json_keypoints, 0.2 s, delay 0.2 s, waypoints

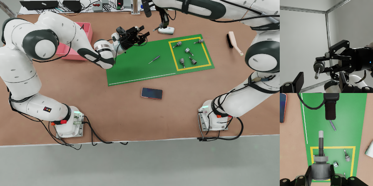R 422 -142 417, 1 -24 -97, 99 14 -2, 33. L 426 -41 367, 12 -83 55, -9 54 84, 64. Camera -174 26 1018, 31 -2 -95, -4 -100 1
{"right": {"points": [420.5, -113.3, 533.9, 395.7, -145.9, 418.1, 448.1, -138.5, 416.9]}, "left": {"points": [410.7, 58.5, 302.0, 421.9, -18.3, 402.7, 429.5, -63.6, 332.1]}}

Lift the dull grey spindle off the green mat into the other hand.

{"right": {"points": [426.3, -79.3, 523.2, 421.3, -112.1, 407.4, 441.3, -109.1, 407.5]}, "left": {"points": [407.8, 54.1, 300.1, 420.4, -23.1, 400.3, 427.7, -68.0, 329.5]}}
